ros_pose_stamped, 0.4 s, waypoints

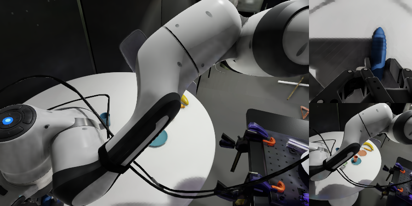R 753 329 18, 27 -4 -96, -77 -61 -19, 38. Camera 390 455 533, 27 -75 -60, -94 -33 0
pose: {position: {x: 0.7526, y: 0.3290, z: 0.0175}, orientation: {x: -0.889, y: 0.438, z: -0.131, w: 0.040}}
gripper: {position: 0.0383}

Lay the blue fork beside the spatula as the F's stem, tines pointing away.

pose: {position: {x: 0.7554, y: 0.3287, z: 0.0171}, orientation: {x: -0.887, y: 0.442, z: -0.132, w: 0.041}}
gripper: {position: 0.0000}
